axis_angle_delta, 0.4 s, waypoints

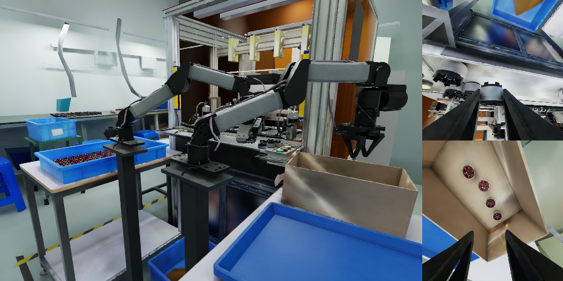R 372 -576 189, -1 0 -100, 89 -46 -1, 48. L 376 -168 178, 45 13 -88, -32 95 -3, 34. Camera -444 -705 376, 71 67 -21, 69 -73 0

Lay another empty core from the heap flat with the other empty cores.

right position: 0.0 0.0 0.0; rotation: -0.89 -0.45 0.04 0.1; gripper: 4.9
left position: 0.0 0.8 -2.4; rotation: 0.98 -0.12 -0.15 3.3; gripper: 0.0
